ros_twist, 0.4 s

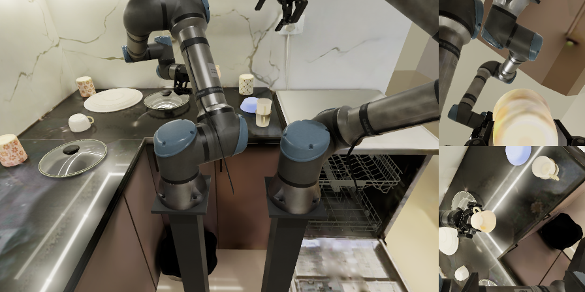R 251 -76 457, 33 42 -85, -59 -61 -53, 87. L 435 125 234, -62 -77 16, 65 -61 -45, 62. Camera -560 5 579, 82 7 -57, 7 -100 -3

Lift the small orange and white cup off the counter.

right_twist: {linear: {x: 0.000, y: 0.000, z: 0.000}, angular: {x: 0.00, y: 0.00, z: 0.00}}
right_gripper: {position: 0.088}
left_twist: {linear: {x: 0.030, y: 0.037, z: 0.120}, angular: {x: -0.36, y: 0.55, z: 0.35}}
left_gripper: {position: 0.023}
